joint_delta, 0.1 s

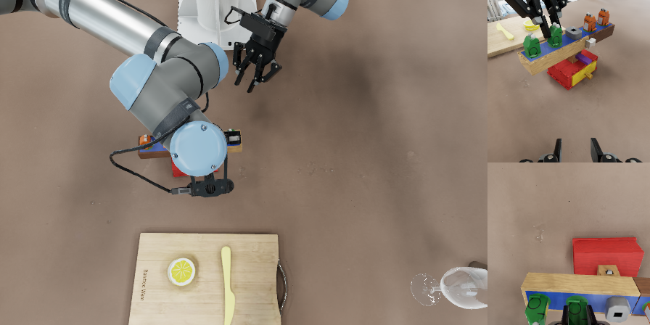R joints 42 -24 57 -111 141 -322, 499 -25 134, -50 1 -86, 6 -100 -4, 24. L joints -6 -110 -103 -133 -62 -41, 317 64 88, 54 -42 -73, -61 -79 0, 38. Camera 848 10 803, -39 5 -92, 5 100 4

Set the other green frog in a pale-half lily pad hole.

R500499501501500501481 L500500500500500500499
